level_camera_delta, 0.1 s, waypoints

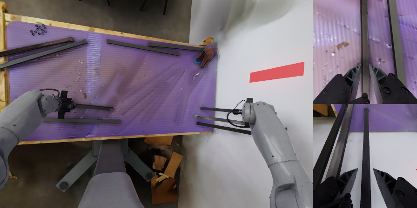R 688 653 -58, 62 79 -4, 7 -1 100, 39. L -215 954 -20, 27 96 -3, -12 0 -99, 20. Camera 967, 28 96 -2, 96 -28 0

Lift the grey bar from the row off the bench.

R494502500500500500501 L500498500500499501480
